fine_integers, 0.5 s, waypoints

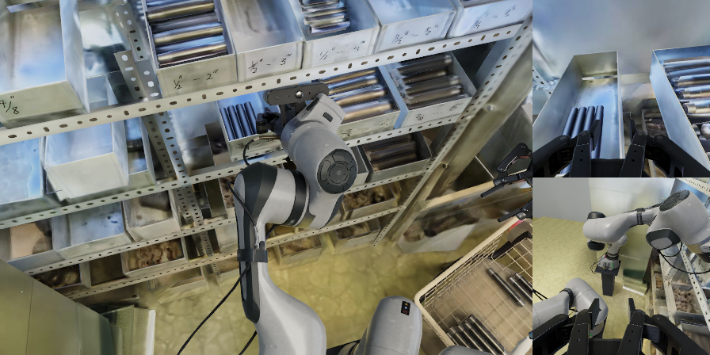R 160 -475 506, -8 81 -58, 99 15 8, 45. L 535 -200 384, 82 3 -58, -2 -100 -8, 45. Camera -39 -18 1182, 46 -12 -88, -26 -97 0
15982,-47539,50640,-14843,-17981,-8473,4453,53547,-20007,38407,-27337,825,-14126,4485

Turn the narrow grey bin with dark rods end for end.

15977,-47547,50632,-14832,-17983,-8474,4461,47056,-20442,42158,-27596,796,-13768,4529
